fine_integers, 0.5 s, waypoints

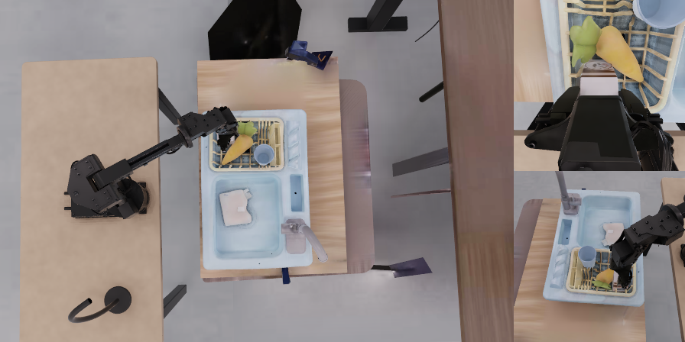R 265 143 131, 1 2 -100, -1 -100 -2, 38. Camera 333 -50 1156, 1 9 -100, 100 -4 0
26453,14342,13129,-31252,180,-167,3762

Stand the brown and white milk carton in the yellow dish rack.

26438,14336,12978,-31264,179,-137,2712
